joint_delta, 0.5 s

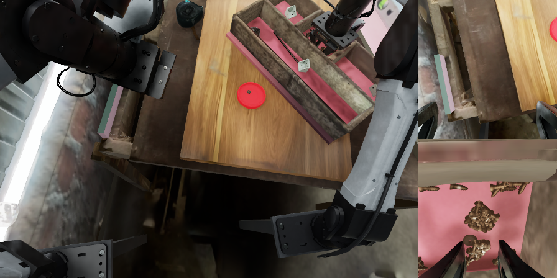R joints -15 144 120 -69 0 44, 451 -394 52, -5 2 -100, -86 -51 3, 30. L joints -36 88 77 -53 -5 -8, 307 64 240, 40 -19 -89, -45 -89 -2, 90. Camera 54 2 598, 31 -10 -95, -13 -99 6

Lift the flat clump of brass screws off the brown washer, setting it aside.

R500477489507500495501 L500500500500500500501
